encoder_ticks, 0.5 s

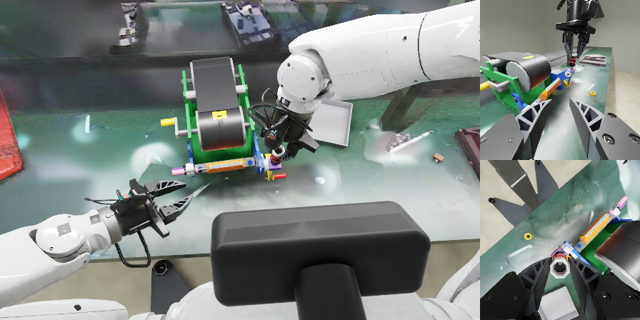R joints 29 -74 -54 -93 40 -6 46, 413 -64 215, -5 14 -99, 64 76 7, 28. L joints 82 -8 -31 -111 -51 -24 -15, 334 155 182, 52 -79 -32, -84 -55 0, 39. Camera 11 48 872, 50 -3 -87, -5 -100 0
2380,1211,1433,990,2500,1984,2577,28,2982,1957,1692,784,1469,1771,1880,39

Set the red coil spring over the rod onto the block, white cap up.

2369,1207,1430,996,2496,1985,2570,0,2982,1957,1692,784,1469,1771,1880,40
